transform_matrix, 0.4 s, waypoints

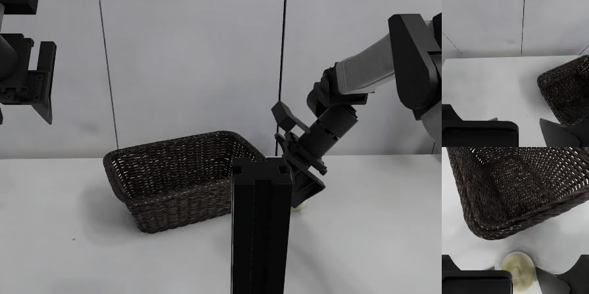R 456 -152 26, -2 64 -77, 100 -1 -4, 73. L 336 299 241, 74 -1 -68, -2 -100 0, 74. Camera -258 13 472, 90 -2 -43, -3 -100 0
right matrix: 0.028 0.999 -0.023 0.456 0.767 -0.007 0.642 -0.152 0.641 -0.035 -0.767 0.026; gripper: 0.073
left matrix: 0.677 -0.023 0.735 0.336 -0.018 -1.000 -0.015 0.299 0.736 -0.004 -0.677 0.241; gripper: 0.074

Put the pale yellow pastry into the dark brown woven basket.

right matrix: 0.037 0.999 0.000 0.461 0.772 -0.029 0.635 -0.152 0.635 -0.024 -0.772 0.020
left matrix: 0.677 -0.023 0.735 0.336 -0.018 -1.000 -0.015 0.299 0.735 -0.004 -0.678 0.241
